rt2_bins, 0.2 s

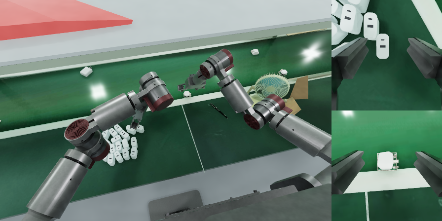R 601 -167 58, 46 -5 -89, -10 -99 0, 71. L 448 142 80, 14 21 -97, 82 -57 0, 57. Camera 28 101 833, 51 -12 -85, -22 -97 0

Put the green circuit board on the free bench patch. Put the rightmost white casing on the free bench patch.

0 128 128 128 128 128 128 38 128 128 128 128 128 128 81
